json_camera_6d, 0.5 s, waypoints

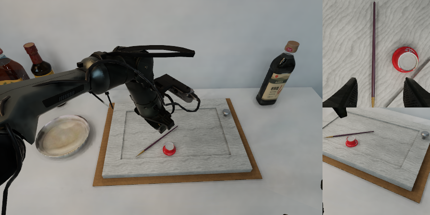R 242 156 319, -45 -23 86, 86 -38 35, 99. L -13 44 547, 18 58 80, 67 52 -53, 39. Camera 540, -2 -70 -72
{"right": {"position": [0.242, 0.156, 0.319], "rotation": [-0.246, -0.897, -0.368, 0.858, -0.378, 0.347], "gripper": 0.099}, "left": {"position": [-0.013, 0.044, 0.547], "rotation": [0.719, -0.630, 0.292, 0.670, 0.519, -0.531], "gripper": 0.039}}

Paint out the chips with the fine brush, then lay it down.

{"done": true}
